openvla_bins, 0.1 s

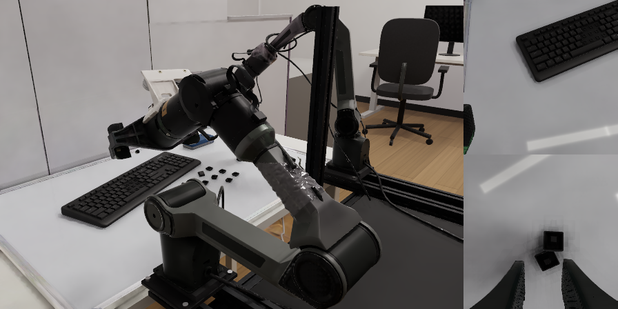R 21 -37 1228, -8 87 50, 94 -11 33, 24. L -153 -18 670, -56 29 78, 76 -19 62, 100. Camera 480, 0 -93 -36

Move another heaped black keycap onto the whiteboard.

129 129 129 128 129 129 60 128 128 128 128 128 128 255
